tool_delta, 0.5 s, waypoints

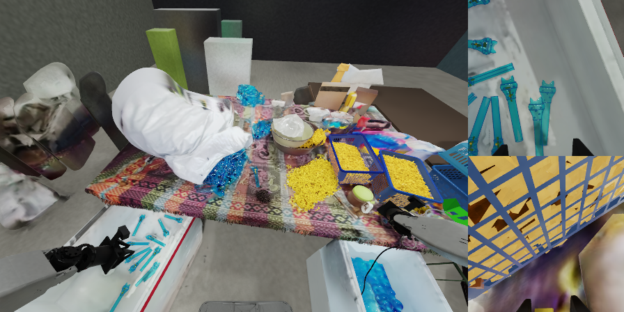R 711 699 325, 53 63 57, 61 19 -77, 21. L -422 714 165, 31 88 35, 75 0 -66, 35. Base. Camera 715, 0 72 69, 100 0 0

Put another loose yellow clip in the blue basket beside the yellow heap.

R499498503500500500501 L500500500500500500501
